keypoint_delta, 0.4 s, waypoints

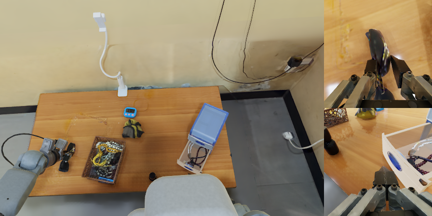R 118 1171 305, -57 47 68, 77 0 64, 0. L -474 1185 424, 13 88 45, 95 1 -31, 23. Camera 1216, -1 87 50, 100 1 0

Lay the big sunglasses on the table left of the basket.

R500500500500500500500500500 L499487495529501490473500509
